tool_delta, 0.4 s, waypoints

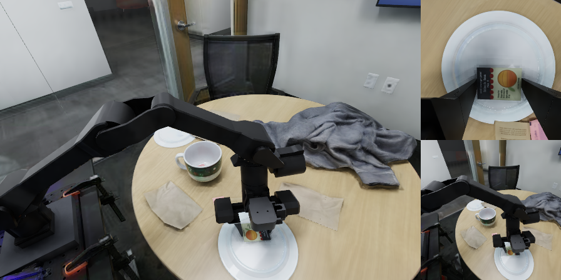R 71 502 260, 3 95 -30, -100 0 -8, 60. Camera 531, -5 63 77, 100 8 0

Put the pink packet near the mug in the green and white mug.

R499500503500500500514
